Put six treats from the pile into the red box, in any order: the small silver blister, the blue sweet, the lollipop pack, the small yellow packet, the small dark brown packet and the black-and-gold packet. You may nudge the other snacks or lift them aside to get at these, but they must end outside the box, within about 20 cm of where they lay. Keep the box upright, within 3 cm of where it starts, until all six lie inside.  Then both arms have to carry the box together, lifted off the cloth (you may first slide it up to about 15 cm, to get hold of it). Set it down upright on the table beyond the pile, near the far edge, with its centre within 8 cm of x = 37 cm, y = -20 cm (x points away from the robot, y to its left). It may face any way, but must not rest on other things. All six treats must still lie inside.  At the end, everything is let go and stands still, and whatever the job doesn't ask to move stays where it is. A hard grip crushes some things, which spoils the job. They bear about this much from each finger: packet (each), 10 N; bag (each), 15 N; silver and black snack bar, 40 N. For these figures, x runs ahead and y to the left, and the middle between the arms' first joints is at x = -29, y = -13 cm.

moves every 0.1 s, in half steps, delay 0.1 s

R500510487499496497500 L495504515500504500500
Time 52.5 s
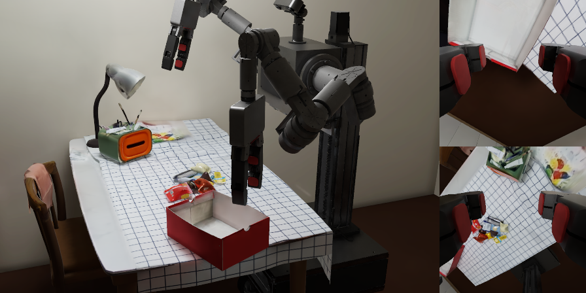C520 R447608798474596489534520592106e478552857 L518665604501600500545500589106e556601579

R497516473497494497500 L489506536502510501500
R497530454493488495500 L482510562502516501500e483488513
R496542441492484493500e495514509 L477514577502520501500e474486520
R496550428492480493500e490516503 L473516592504522501500
R497558420490478492500 L470518600504524501500
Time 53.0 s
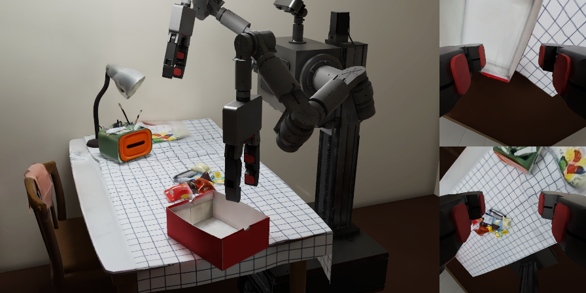C520 R447617785482596481523523595106e475557856 L513669619500600502556498583106e551601583

R496558418488476491500 L469520604503526503500
R496560418488476491500 L470520602503526503500
R495560420488478491500 L470518602503526503500
R496558418488478493500 L469518604503526503500
R495558420488478493500 L471520602503526503500
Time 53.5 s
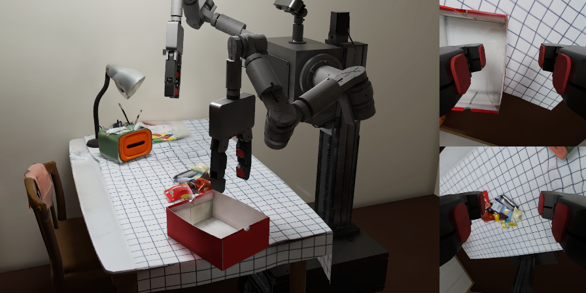C520 R448634763496595468503532595106e468568853 L504674646498600505573498569106e539605598

R495558420486478493500 L471520602503526503500e457530582
R495560420485478495500 L470522602503526503500e458536591
R495560420484480496500 L471526602501526503500
R493560419484480496500 L471524602503526503500
R493560421484480496500 L471524602503526503500
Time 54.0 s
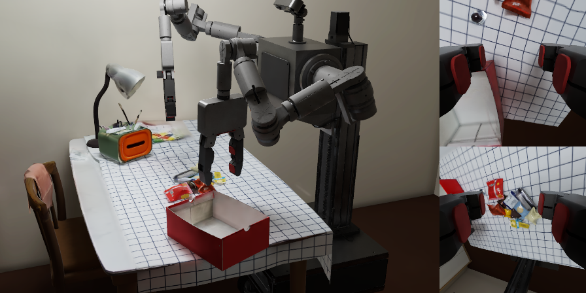C520 R448651742509590456485545588106e462582846 L496680672497600508586499551106e530610618

R494562421484480496500 L470528602503526503500e482522585
R494564421484480498500 L471530602503526503500e488526587
R494560434484482498500 L476530589502524505500
R494554445485484499500 L478530577502522505500
R493544466492490499500 L489532549501514503500
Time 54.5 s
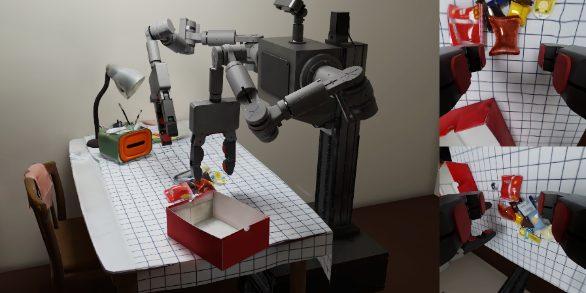C520 R447667723521582446471557577106e459595839 L489688696495599512595501531106e526614633

R494536487496496501500 L496532522499508502500
R495518496 L501518509e504518512
R493504502 L501504504e503512510
R491498501
R494498500 L501498504
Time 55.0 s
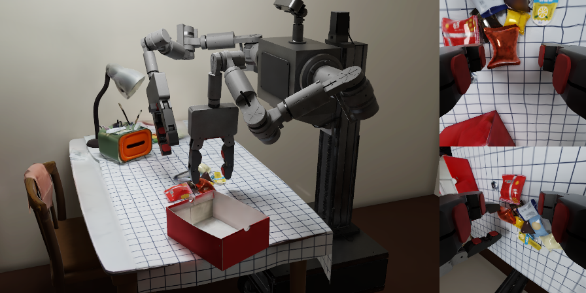C520 R448672721523581445470559575106e459600837 L488693698495599511596501529106e527617637

R494498500 L502498505
R491498501 L502498505
R496498501
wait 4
L500514500
L502530501500502500500
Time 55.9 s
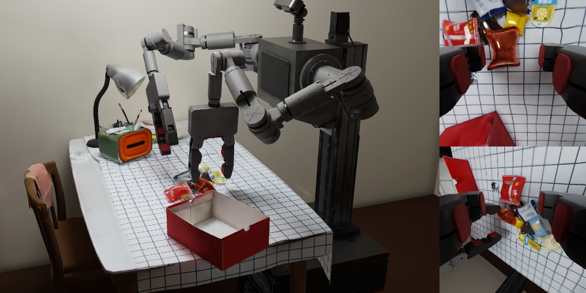C520 R448672721522581445470559575106e459600837 L488693699495599511596501528106e527618637

L502538501
L500542500500502500500
L500534500
L502526501
L502522501e508526507
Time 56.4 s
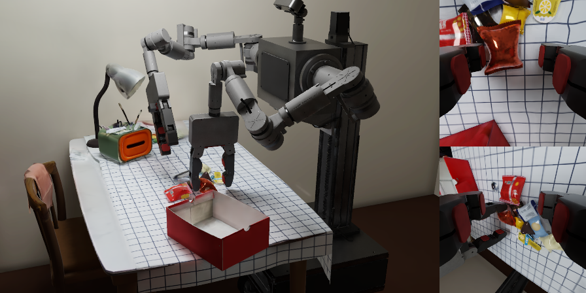C520 R447672721522581445470559575106e459600837 L489702699495599512596501526106e528623636

L500520500e509526510
L510512502501502498500
L519504507
L526500510
L531500509501498496500
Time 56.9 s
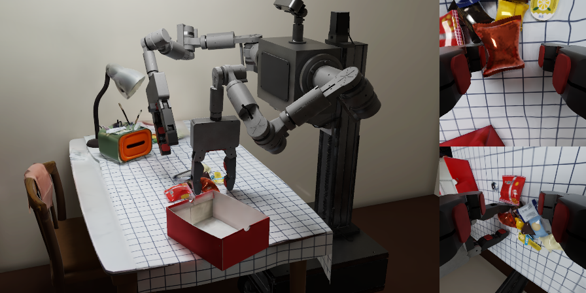C520 R447672721522581445470559575106e459600837 L491705700496599512597501525106e530627637

L537500509
L542498513501500496500
L556498516500502494500e508522518
L565498519500500494500e510526520
L573498522503500492500
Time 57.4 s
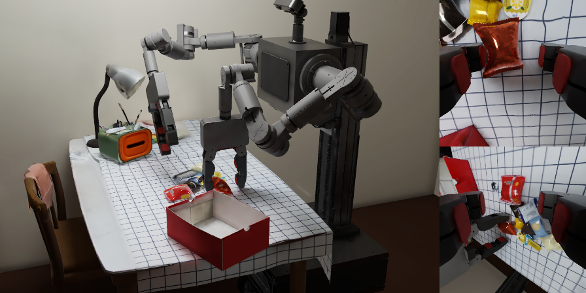C520 R447672721522581445470559575106e459600837 L505705704501599513597496526106e532632640

L577496523503500492500
L577496522500500494500
L575498523500502494500
L563498519502502494500
L554498515502500494500e510516514
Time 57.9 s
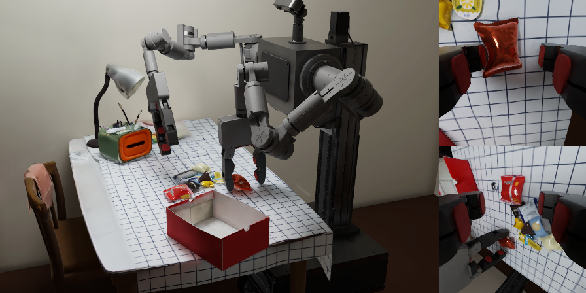C520 R447672721522581445470559575106e459600837 L524704710507599515596490525106e535637645

L541498511e513520522
L531498509501500496500
L509494503
L490488498
L486474497
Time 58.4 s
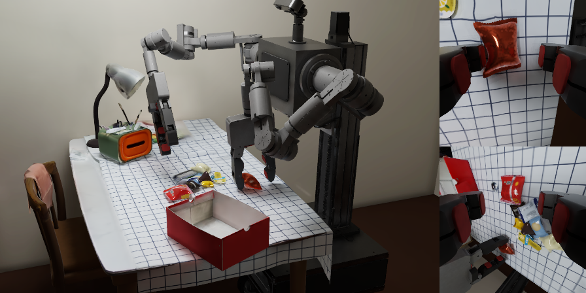C520 R447672721522581445470559575106e459600837 L531703712510598515596487525106e536639648

L487462495e468444476
L492476497e473454473
L498492499
hold
hold
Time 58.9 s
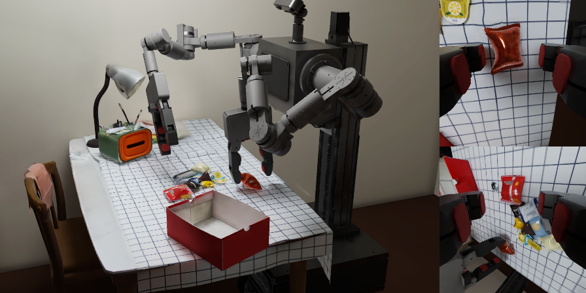C520 R447672721522581445470559575106e459600837 L528697712509598516596487524106e532632645

hold
L492472499500494500500
L485444499500490500500
L473450505502478501500e475442482
L464464512502468501500e479444471
L458474515504466499500
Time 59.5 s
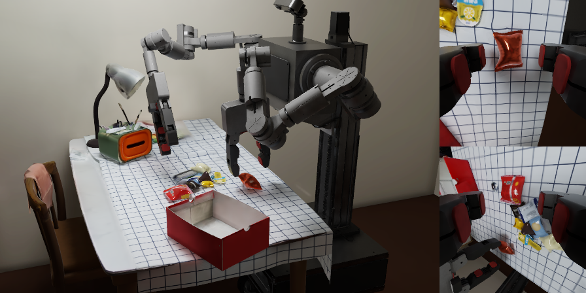C520 R447672721522581445470559575106e459600837 L525689712508598517592487536106e529626644

L458482515505466498500
L458488517505464498500
L460492517505464498500e494480487
L459494519505466498500e494478487
L459494519505466498500
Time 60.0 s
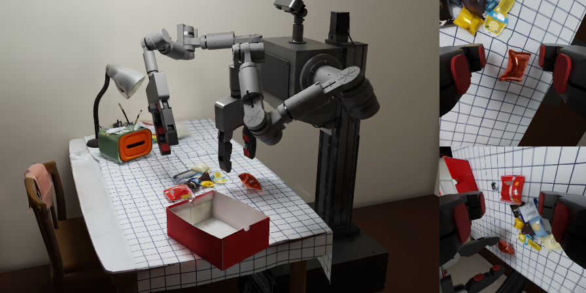C520 R447672721522581445470559575106e459600837 L512684717502597524573482566106e527620642

L459494519505466498500
L459494519506466496500
L459496519506466494500
L459498519506464496500e498490493
R507500481498498499500 L459498519506464496500e497490490
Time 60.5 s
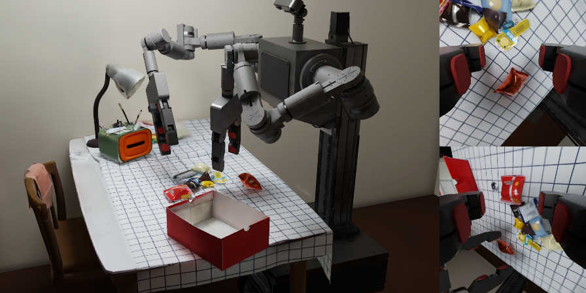C520 R447672721522581445470559575106e459600835 L501684722498596529546475585106e527619641

R516500463 L459496519508466495500
R531502437496496499500 L460498517508466495500
R540502419494494498500 L459500519508466495500
R545502406495492496500 L459500519509466493500
R548504398495492496500 L461500520509466493500
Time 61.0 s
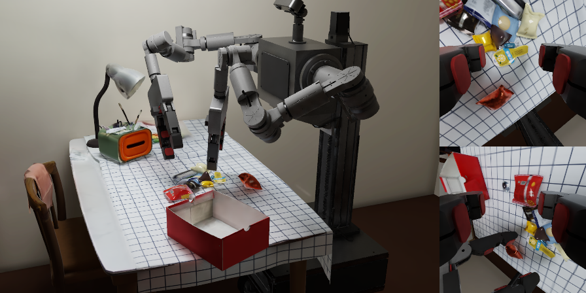C520 R454672704525578443468562572106e460601824 L490684726493594534516467593106e527619641

R553506396494490498500 L462502518509468493500e498494493
R551504395494492498500 L462504518509468493500e497492490
R547510404494492498500 L465506515509470493500
R544516414494492498500 L470510513509472493500
R528526446 L482518508506480494500
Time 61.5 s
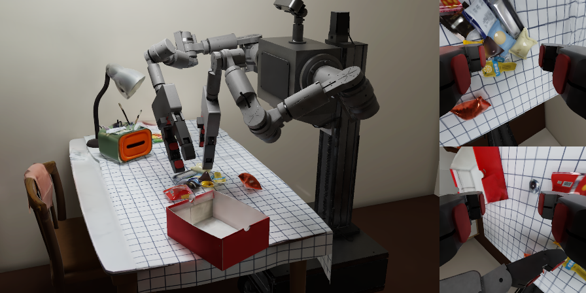C520 R467674678531574441465567566106e464603804 L481685731489591539486459590106e527620641

R513534477 L492526504503488497500
R503522492 L497516501
R503506499 L500506500e498496493
Le496492492
hold
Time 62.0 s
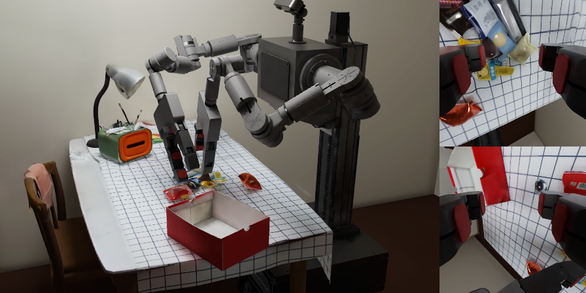C520 R468679675532574441465567565106e467605799 L480689731488591540480458589106e528623640

hold
hold
L500512500
L501526503
L501532504
L501534504
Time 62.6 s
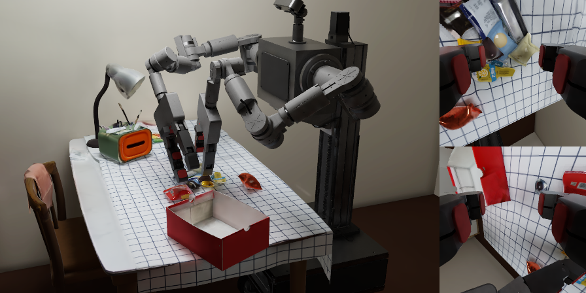C520 R468679675532574441465567565106e467605799 L480692732488591540480458588106e529624639

L499528502
L500520500
L501514498
L503512499
L507506492
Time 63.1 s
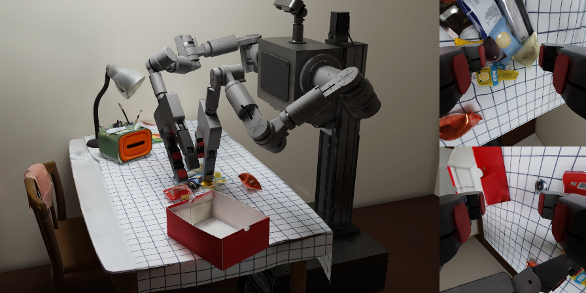C520 R468679675532574441465567565106e467605799 L480698732487591540480458589106e530628638

L512502483
L520502475
L525502471501500498500
L530504464e515528482
L531502460e518530481
